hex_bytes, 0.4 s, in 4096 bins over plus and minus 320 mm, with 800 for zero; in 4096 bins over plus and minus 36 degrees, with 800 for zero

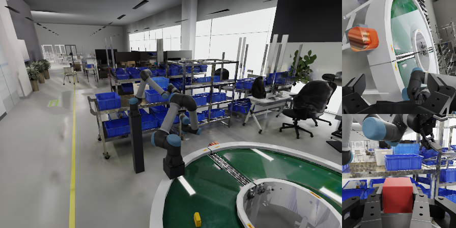R 82 742 1951, -27 0 96, 96 0 27, 33. L 149 651 2169, 57 45 -69, 2 -84 -54, 85. Camera 1084, 0 37 93, 100 0 0

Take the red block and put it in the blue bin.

800800800800800800FFF6BC7F28FC5A06D16DC001
